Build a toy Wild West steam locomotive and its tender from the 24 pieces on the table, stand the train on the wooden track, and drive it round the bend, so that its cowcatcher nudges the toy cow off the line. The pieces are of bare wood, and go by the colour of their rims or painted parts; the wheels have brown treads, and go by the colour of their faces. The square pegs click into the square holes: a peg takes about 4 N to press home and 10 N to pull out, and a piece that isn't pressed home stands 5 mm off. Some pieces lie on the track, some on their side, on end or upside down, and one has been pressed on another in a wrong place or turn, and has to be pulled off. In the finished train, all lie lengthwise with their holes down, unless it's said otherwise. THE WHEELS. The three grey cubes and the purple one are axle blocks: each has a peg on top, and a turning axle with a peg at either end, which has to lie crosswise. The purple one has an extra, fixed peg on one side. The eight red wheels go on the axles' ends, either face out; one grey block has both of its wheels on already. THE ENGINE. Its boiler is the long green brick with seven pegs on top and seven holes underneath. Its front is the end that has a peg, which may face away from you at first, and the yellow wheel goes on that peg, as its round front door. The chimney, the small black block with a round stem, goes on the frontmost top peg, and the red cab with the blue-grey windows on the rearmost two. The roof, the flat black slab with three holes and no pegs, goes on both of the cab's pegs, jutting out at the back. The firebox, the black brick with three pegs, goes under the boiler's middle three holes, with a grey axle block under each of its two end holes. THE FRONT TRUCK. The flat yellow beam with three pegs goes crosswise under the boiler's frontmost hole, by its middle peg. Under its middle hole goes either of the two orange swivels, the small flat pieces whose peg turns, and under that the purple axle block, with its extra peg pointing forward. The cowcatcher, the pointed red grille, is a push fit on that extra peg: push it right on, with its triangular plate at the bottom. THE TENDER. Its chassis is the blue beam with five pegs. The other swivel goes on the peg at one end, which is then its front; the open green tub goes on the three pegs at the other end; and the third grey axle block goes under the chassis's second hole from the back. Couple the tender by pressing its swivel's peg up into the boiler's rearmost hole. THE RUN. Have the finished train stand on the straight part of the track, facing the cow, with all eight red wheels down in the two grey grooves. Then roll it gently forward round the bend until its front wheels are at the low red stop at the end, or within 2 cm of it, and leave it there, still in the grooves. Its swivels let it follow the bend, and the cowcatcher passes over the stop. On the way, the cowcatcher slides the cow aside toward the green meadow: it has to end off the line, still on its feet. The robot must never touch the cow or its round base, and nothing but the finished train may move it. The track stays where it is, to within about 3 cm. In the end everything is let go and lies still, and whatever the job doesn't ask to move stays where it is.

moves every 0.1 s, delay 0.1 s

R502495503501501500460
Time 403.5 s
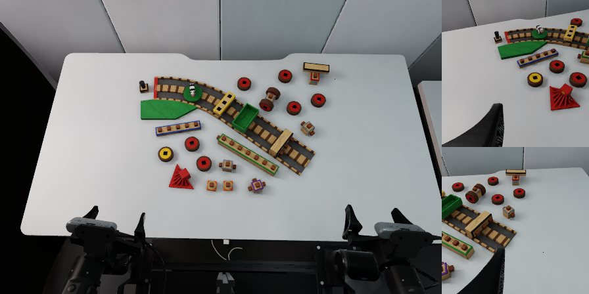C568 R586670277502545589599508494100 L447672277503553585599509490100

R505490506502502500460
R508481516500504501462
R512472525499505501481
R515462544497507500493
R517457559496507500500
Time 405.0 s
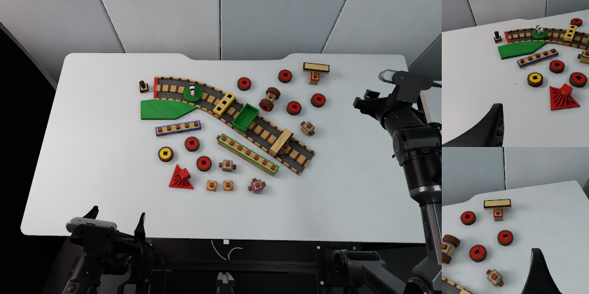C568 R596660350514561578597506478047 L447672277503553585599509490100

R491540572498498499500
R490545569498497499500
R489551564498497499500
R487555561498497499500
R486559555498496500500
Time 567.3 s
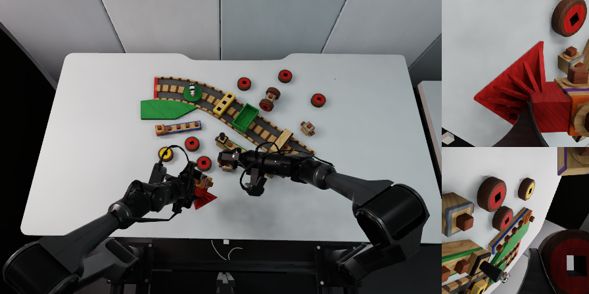C568 R504705319418552526444418487051 L486710307545586523533460586058

R490512441499476500490 L497503499
R489509462498484501490 L498502499
R490507483498492501490 L497502499
R492505494499496501490 L497502499
R494501499 L498502499
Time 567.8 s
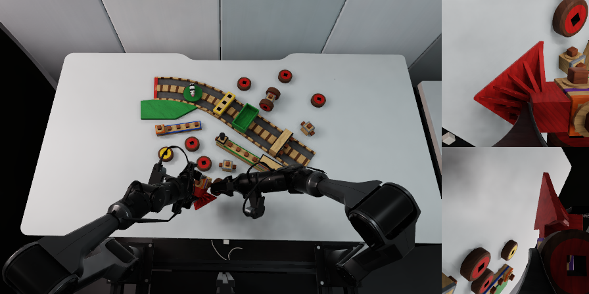C568 R498710302415553503448419473051 L486711306545586523533460586058

R497500498 L498502500
R498499497
R499499497
R499499497
R499499497
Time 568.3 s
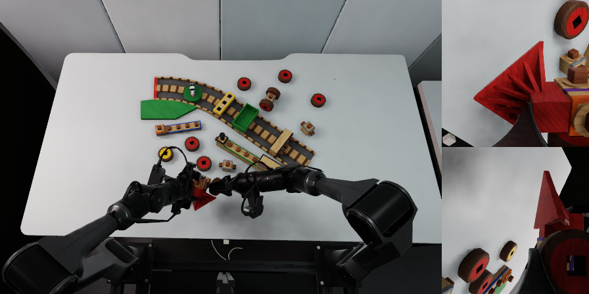C568 R498710302415553503449419473051 L485711306545586523532460586058

R499500498
hold
hold
hold
hold
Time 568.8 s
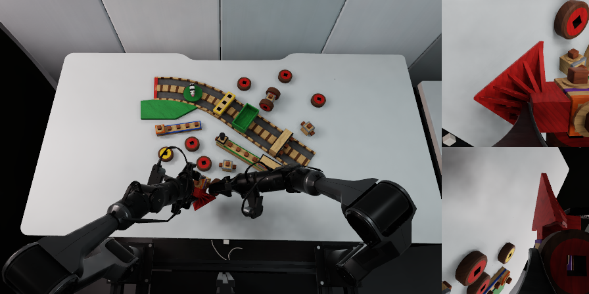C568 R498710302414552502450418473051 L485711306545586523532460586058

R499500501500501499490
R499500502500502497490
R498501502500502497490
R498501504
R498499504
R498499504
R499500504
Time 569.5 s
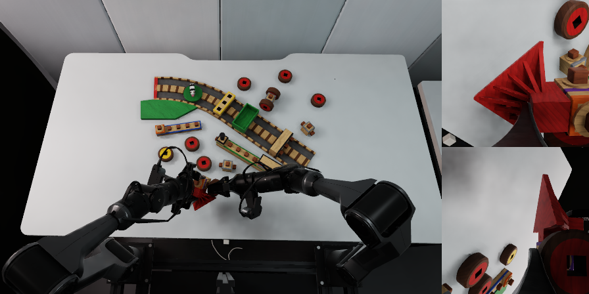C568 R497710302415553502448419473051 L485711306545586523532460586058

R499500504
R499501503
R499501503
R499502503
R499501502
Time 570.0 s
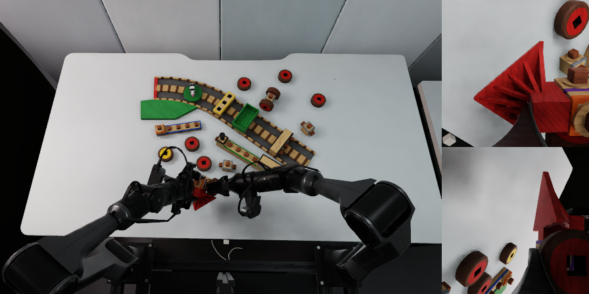C568 R496710302416554503448419473051 L485711306545586523532460586058

R499501501
R498501500
R498501500
R497501500
R498501501
